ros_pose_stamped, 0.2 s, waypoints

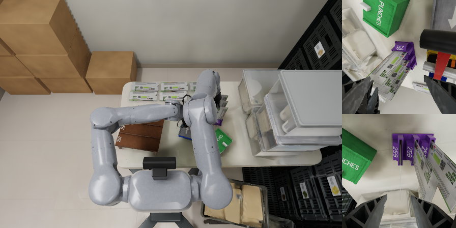R 500 -336 232, -4 -42 -91, 98 -17 3, 32. L 425 -198 247, 27 -63 -73, 37 77 -52, 74. Camera -91 -32 1212, 48 -1 -88, -1 -100 1
right_pose: {position: {x: 0.5005, y: -0.3362, z: 0.2320}, orientation: {x: 0.749, y: 0.626, z: -0.154, w: 0.150}}
right_gripper: {position: 0.0318}
left_pose: {position: {x: 0.4253, y: -0.1978, z: 0.2474}, orientation: {x: 0.136, y: 0.919, z: -0.314, w: 0.195}}
left_gripper: {position: 0.0745}

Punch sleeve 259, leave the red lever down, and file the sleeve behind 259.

right_pose: {position: {x: 0.5033, y: -0.3246, z: 0.2649}, orientation: {x: 0.749, y: 0.627, z: -0.152, w: 0.153}}
right_gripper: {position: 0.0321}
left_pose: {position: {x: 0.4250, y: -0.1978, z: 0.2472}, orientation: {x: 0.136, y: 0.919, z: -0.314, w: 0.195}}
left_gripper: {position: 0.0749}
